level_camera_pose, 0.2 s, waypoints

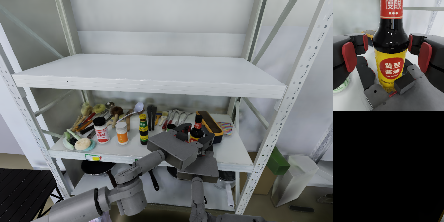R 180 593 728, 15 2 99, 99 1 -15, 106. L 170 487 636, 63 22 74, 75 4 -66, 106. Base. Camera 625, 1 50 87, 100 -1 0
R545648432515502599599501485106 L543622409563522574575504434106 B500500500

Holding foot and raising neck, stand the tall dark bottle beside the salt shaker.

R545648432515502599599500485106 L542622408563522574575504435106
